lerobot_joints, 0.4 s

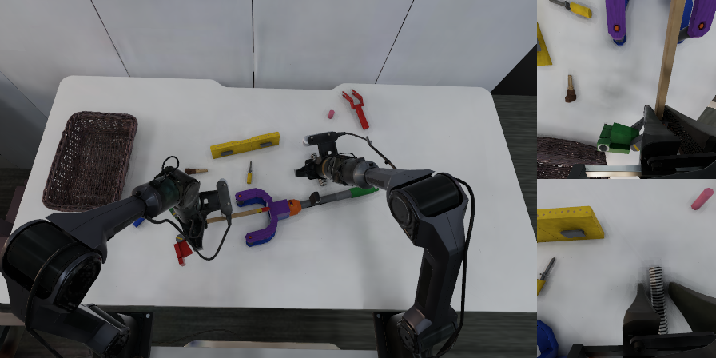R joints 21 123 -63 -62 7 68, 433 -153 17, 48 13 -87, 23 -97 -1, 43. L joints -30 99 -50 0 45 45, 240 164 86, -1 0 -100, -97 -25 1, 20. Camera -9 15 903, 41 -3 -91, -1 -100 3
{"right_j1.pos": 21.3, "right_j2.pos": 122.6, "right_j3.pos": -63.2, "right_j4.pos": -62.1, "right_j5.pos": 7.1, "right_j6.pos": 67.6, "right_grip.pos": 43, "left_j1.pos": -30.5, "left_j2.pos": 99.0, "left_j3.pos": -50.1, "left_j4.pos": 0.1, "left_j5.pos": 45.4, "left_j6.pos": 45.5, "left_grip.pos": 21}

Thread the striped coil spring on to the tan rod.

{"right_j1.pos": 21.3, "right_j2.pos": 123.2, "right_j3.pos": -64.1, "right_j4.pos": -62.1, "right_j5.pos": 7.5, "right_j6.pos": 67.4, "right_grip.pos": 44, "left_j1.pos": -30.5, "left_j2.pos": 99.0, "left_j3.pos": -50.1, "left_j4.pos": 0.1, "left_j5.pos": 45.4, "left_j6.pos": 45.5, "left_grip.pos": 0}
